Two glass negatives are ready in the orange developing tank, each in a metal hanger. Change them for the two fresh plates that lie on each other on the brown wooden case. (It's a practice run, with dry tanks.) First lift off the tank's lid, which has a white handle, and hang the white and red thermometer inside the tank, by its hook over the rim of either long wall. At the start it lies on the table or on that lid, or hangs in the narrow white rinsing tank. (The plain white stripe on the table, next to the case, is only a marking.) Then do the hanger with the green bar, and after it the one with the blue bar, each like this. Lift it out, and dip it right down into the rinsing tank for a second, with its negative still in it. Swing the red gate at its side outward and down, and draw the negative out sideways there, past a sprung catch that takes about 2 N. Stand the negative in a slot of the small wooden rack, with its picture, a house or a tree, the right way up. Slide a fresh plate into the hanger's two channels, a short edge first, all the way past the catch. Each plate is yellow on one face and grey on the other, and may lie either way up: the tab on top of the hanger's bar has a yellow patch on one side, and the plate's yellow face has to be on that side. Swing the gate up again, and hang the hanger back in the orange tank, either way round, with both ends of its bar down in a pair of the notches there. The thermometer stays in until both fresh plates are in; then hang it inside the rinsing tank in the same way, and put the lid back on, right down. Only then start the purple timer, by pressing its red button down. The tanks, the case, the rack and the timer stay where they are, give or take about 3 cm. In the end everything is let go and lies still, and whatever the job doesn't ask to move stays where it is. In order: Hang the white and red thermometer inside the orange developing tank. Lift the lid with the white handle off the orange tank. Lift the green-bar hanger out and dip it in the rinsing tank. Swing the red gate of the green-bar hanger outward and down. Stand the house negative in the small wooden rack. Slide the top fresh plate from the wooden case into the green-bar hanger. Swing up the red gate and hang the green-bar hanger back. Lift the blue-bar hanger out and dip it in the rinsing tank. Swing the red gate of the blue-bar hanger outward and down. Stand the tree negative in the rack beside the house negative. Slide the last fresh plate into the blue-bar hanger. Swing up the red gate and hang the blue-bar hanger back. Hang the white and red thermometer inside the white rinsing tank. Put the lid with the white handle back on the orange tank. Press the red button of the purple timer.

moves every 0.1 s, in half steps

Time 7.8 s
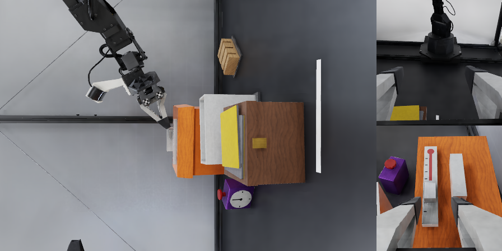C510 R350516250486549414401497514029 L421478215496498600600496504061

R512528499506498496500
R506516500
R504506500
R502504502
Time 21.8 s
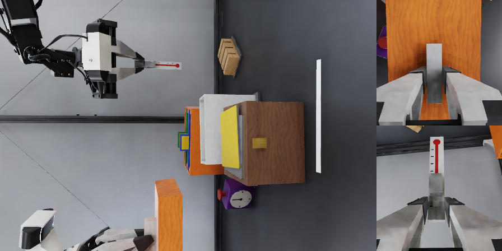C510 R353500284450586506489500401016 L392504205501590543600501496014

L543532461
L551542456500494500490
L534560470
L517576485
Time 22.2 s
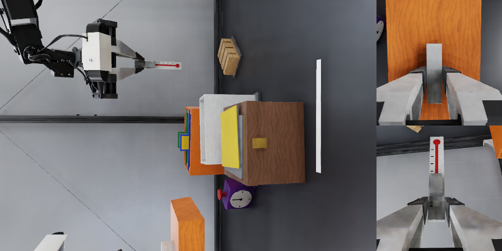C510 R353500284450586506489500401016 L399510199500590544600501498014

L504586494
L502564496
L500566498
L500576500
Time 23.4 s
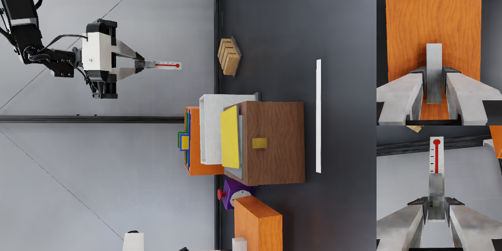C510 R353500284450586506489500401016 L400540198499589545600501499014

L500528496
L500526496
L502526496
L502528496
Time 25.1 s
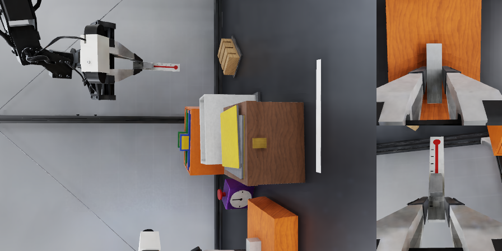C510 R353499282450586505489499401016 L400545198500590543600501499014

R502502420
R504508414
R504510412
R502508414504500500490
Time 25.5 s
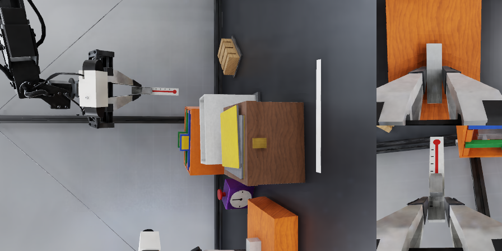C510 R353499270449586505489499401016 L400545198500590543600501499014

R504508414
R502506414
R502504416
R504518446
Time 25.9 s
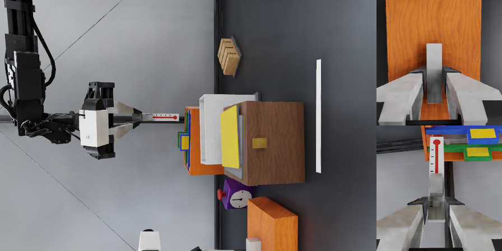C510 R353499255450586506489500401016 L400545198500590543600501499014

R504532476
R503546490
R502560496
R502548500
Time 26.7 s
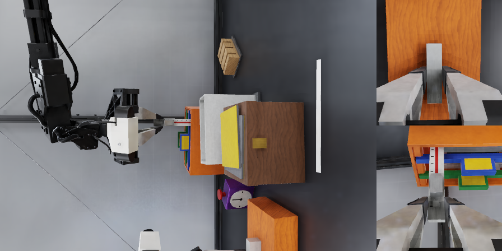C510 R353511252450586506489500401016 L400545198500590543600501499014

R506532502
R506526502
R506524502
R506524502
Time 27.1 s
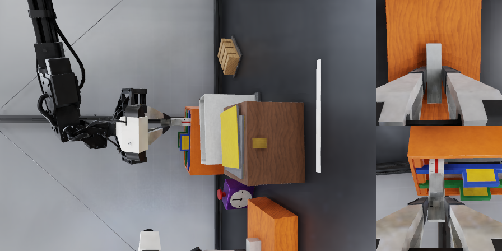C510 R354515252450586506489500401016 L400545198500590543600501499014

R506524502
R506518502
R506514502
R504508502
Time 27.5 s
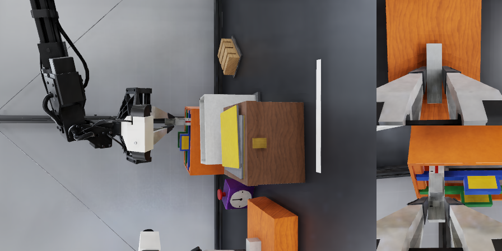C510 R354517252450586506489500401016 L400545198500590543600501499014

R504508502
R504506500
R504506500
R504506502
R504506500
R500504502
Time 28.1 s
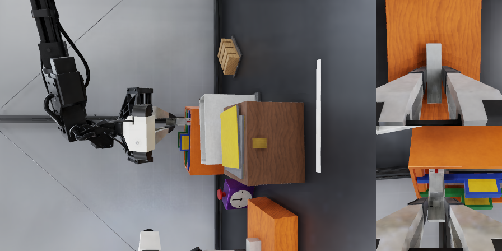C510 R354518252450586506489501401016 L400545198500590543600501499014

hold
hold
R500508498500502502490
R500512498500502504490
R502520498
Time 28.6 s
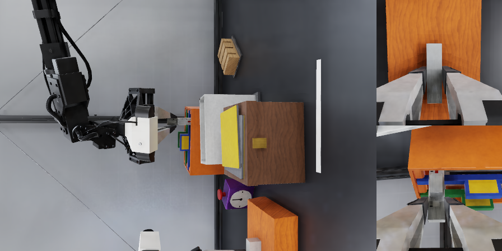C510 R354519252449585507488500401016 L400545198500590543600501499014

R504522498
R502522498
R500522500
R500520500
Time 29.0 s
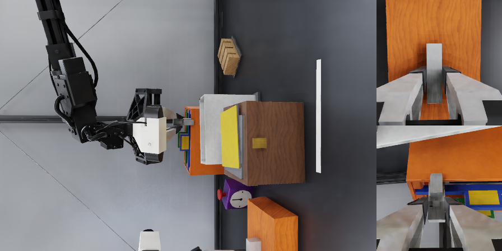C510 R354522252448585507488501401016 L400545198500590543600500499014

R500520500
R500516500
R500512500
R500506500
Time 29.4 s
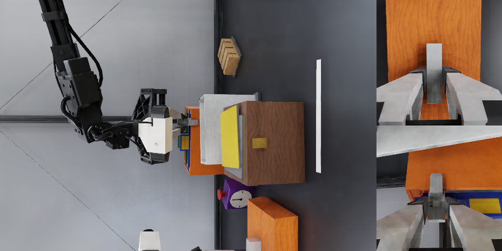C510 R354524252448585507488501401016 L400545198500590543600500499014

hold
hold
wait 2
R500502502502500500518 L500500500500500500537
R500502502502500500518 L500500500500500500537
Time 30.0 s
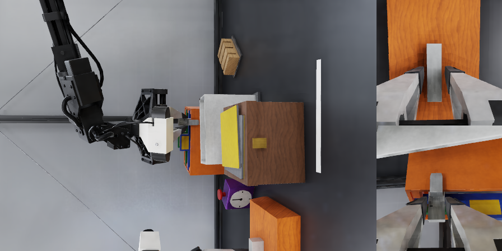C510 R354524252448585507488501401024 L400545198500590543600500499030

R500500500500500500514 L500500500500500500529
L500500500500500500510
hold
hold
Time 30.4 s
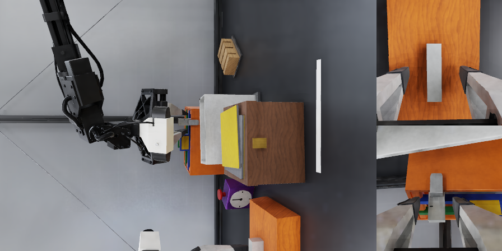C510 R354524252448585507488501401032 L400545198500590543600500499049

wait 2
R508470497498500500500
R516442499496502500500
R522422496494502500500
R522424504476506504500
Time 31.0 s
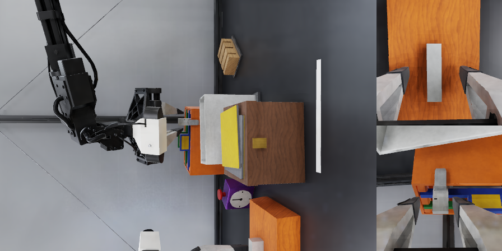C510 R357520253449585508486501401032 L400545198500590543600500499049

R519436515460512507500
R518454523452516505500
R516464527452516505500
R516468525452516501500
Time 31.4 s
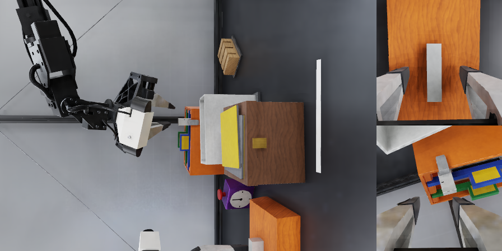C510 R360515256446584492477476406032 L400545198500590543600500499049

R516470525452516499500
R514472527454516497500
R512472527454516497500
R510474527453516493500
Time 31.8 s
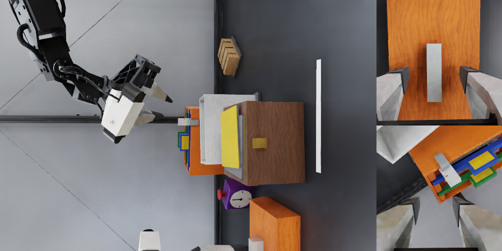C510 R364512260446581475468453418032 L400545198500590543600500499049

R506474528453518491500
R506476528453518489500
R508478526453518489500
R508480526455516487500
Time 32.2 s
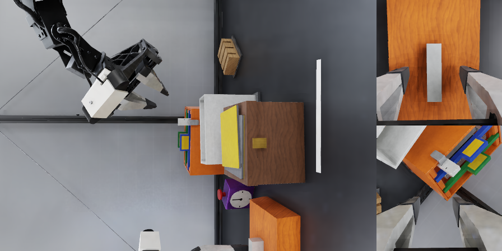C510 R366510264448576461457437435032 L400545198500590543600500499049

R508482526455516487500
R508480526455516485500
R508482526457516483500
R508482526457516481500
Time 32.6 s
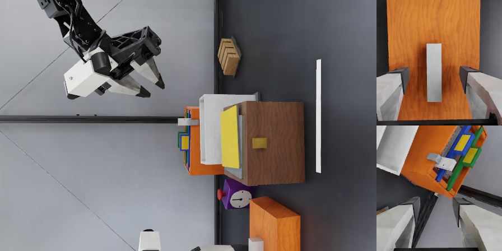C510 R369507268451568445445427460032 L400545198500590543600500499049

R508486526456514479500
R508484524456514479500
R508484524458514477500
R508486524460514475500
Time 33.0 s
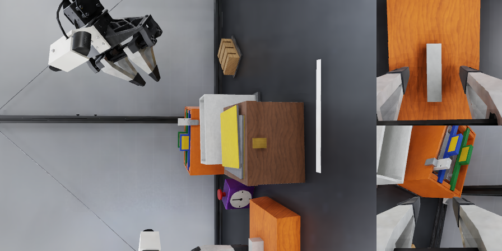C510 R372505272454559433433428483032 L400545198500590543600500499049

R510488523458512475500
R508490522462512477500 L500470500
R505490518469508480500 L500440500
R505492516473508482500 L496416504
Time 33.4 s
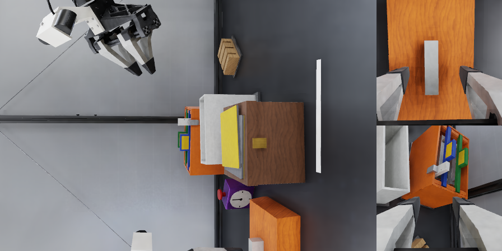C510 R374503276458550424423436501032 L401541197501591542600499499049

R505492516473508480500 L495408512500500504500
R503492518472510478500 L495408516
R503494516472508478500 L497410518498500502500
R503492516472508478500 L503428542490500503500
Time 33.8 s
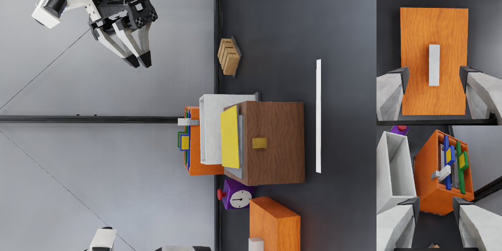C510 R376501279460542419417446513032 L400527199500592539600499501049

R503494516474508476500 L507446566482496501500
R505494516474506478500 L509460576478496502500
R505494516474506478500 L510472582476496502500
R503494516474506478500 L506480584474494502500
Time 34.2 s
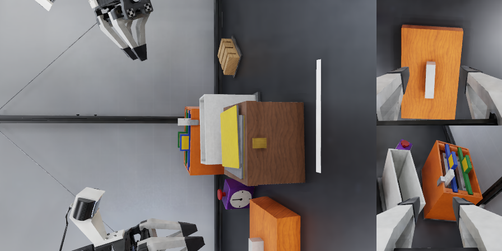C510 R378500281463535414411460522032 L401522211500597525600499506049

R503494516476506478500 L510486584476496502500
R501496516476506476500 L510486586476496502500
R501496516476504476500 L510486584476494502500
R501498516479504479500 L509484576478494502500
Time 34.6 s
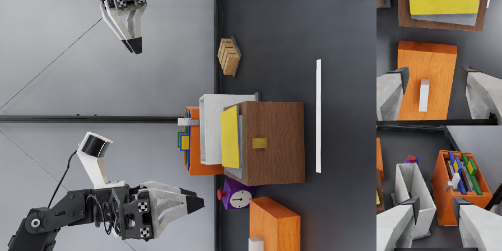C510 R379498284465527410407476529032 L402522224500600508600500510049

R499498512485504485500 L508484558486496503500
R499500508487504485500 L505498540494498502500
R499500508487504485500 L502508528498498502500
R497500508489502487500 L502512524498498502500
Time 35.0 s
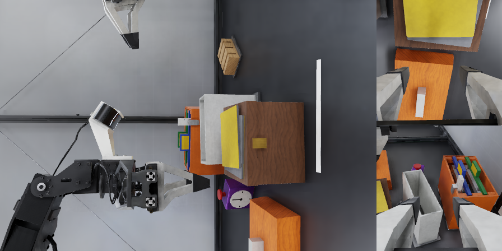C510 R380498285467523408406485530032 L403525230500600500599500512049

R497500508491502489500 L504508522
R494500506491504491500 L503504520
R494502504493504490500 L503500518502500502500
R496502504493502490500 L501498518
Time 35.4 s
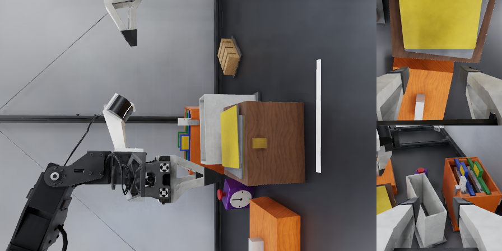C510 R381497286467520408405490531032 L403528232500600498599500512049

R494502504493502490500 L503498518
R494502506493502492500 L503498516502498502500
R494504504496504494500 L505494516
R494504502498504496500 L503488514
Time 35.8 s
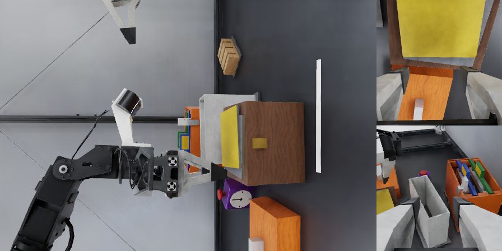C510 R381497287468518407405494532032 L403530233500600496599500513049

R492504501 L503486512
R494504500 L503482510506500504500
R494504500 L503482510506500504500
R494504500 L505484508
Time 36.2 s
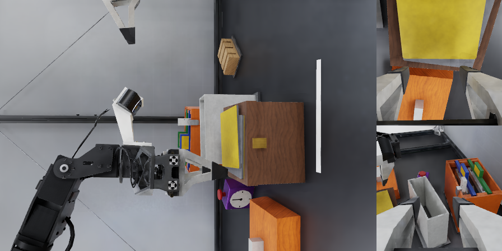C510 R381497287467518407406495533032 L403531233500600496599501513049

R496506500 L503484508
R496504500 L502484506
L500486506
L500486506
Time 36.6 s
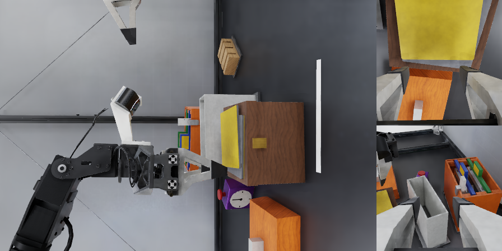C510 R380497287467518408406495533032 L403530234499600497599501513049

L500488504
L500492502
L500496500
hold
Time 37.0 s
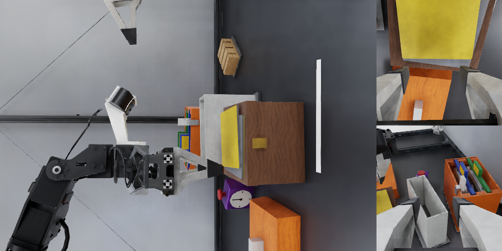C510 R380497287467518408406495533032 L403529234499600499599502513049

hold
hold
L504508498500502500488
L504514498500502500488
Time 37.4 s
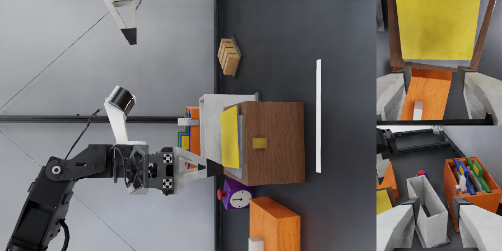C510 R380497287467518408406495533032 L403529235498600499599502513042

L508518495500502498493
L508522493
L509524491500502498500
L509526491
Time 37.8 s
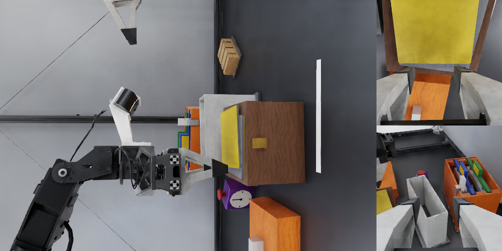C510 R380497287467518408406495533032 L404531234499600501599501512038

L509522491
L508514493
L504512494
L501510492
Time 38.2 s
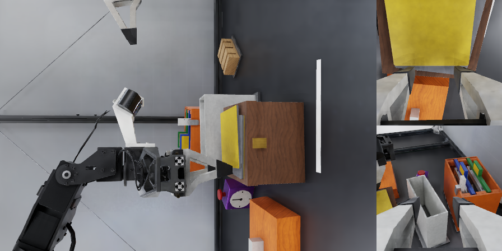C510 R380497287467518408406495533032 L405532234499600501599501512038

L504508494
L502510494
L502508496
L502506496
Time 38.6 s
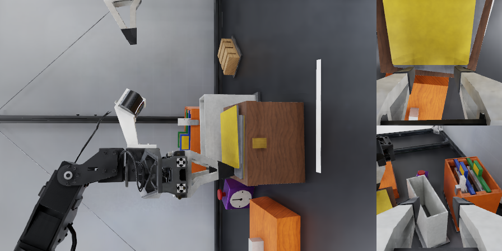C510 R380497287467518408406495533032 L405533234499600501599501512038

L502504498
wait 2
L500504502
L500504506500502500500
L499506516
L498504526
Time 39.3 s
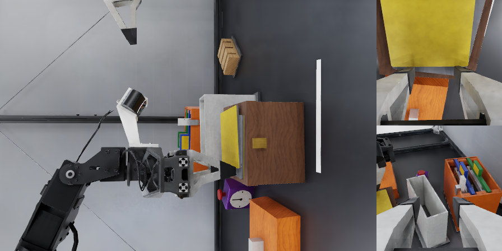C510 R380497287467518408406495533032 L405533235499600500599501511038

L498500530
L497502520
L497502518
L497502520
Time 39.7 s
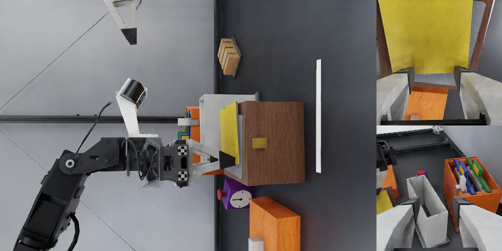C510 R380497287467518408406495533032 L405533238499600501599501511038

L498504522
L498504522
L497504520
L499504514
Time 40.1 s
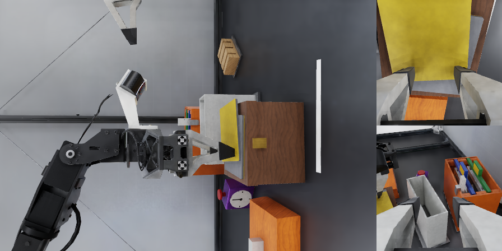C510 R380497287467518408406495533032 L404533241499600501599501511038

L499504508
L500504504
L500504504
L500504504
L500504504
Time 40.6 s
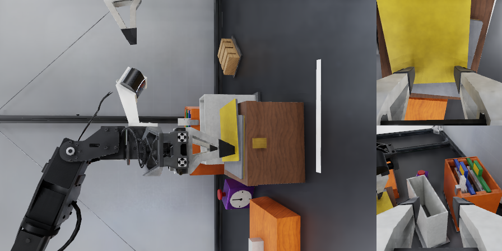C510 R380497287467518408406495533032 L404533242499600501599501511038

L500504500
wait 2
L500494500
L500482502
L501484486500498500500
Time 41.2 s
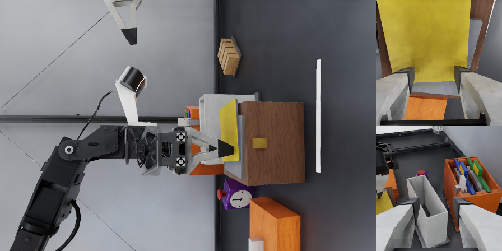C510 R380497287467518408406495533032 L405533241499600500599501511038

L502486476502496502500
L504486470504494502500
L504484472504494502500
L502484478
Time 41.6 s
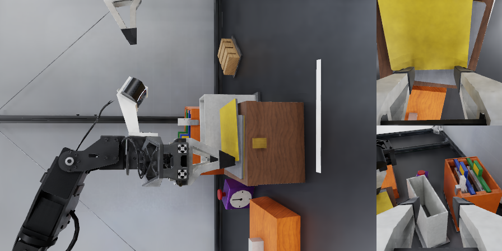C510 R380497287467518408406495533032 L405533237499600499599501513038

L501490486
L500496494
L498496496
L498498496
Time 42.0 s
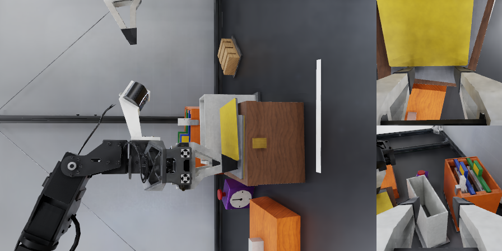C510 R380497287467518408406495533032 L405534236499600499599501513038

L500500498
hold
hold
L498498496
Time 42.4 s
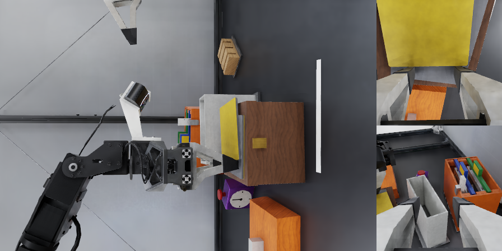C510 R380497287467518408406495533032 L405534236499600500599501513038

L500498496
L498498496
L498498496
L498498496
L498498496
L498498496
L498496496
L498494496
L496494504
L495494512
L495494516
L495496518
L495496518
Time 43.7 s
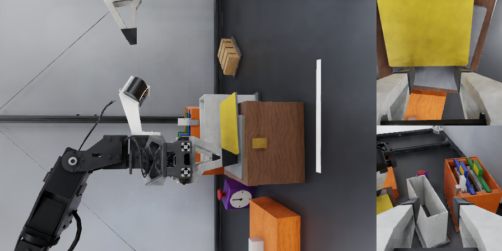C510 R380497287467518408406495533032 L405534238499600500599501513038

L495496518
L495494514
L497496510
L498494504
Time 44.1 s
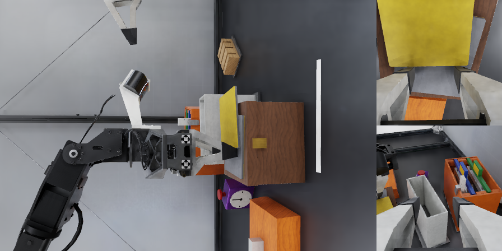C510 R380497287467518408406495533032 L405534240499600500599501513038

L498494502
L498496502
L498494502
L498496502
L498496502
hold
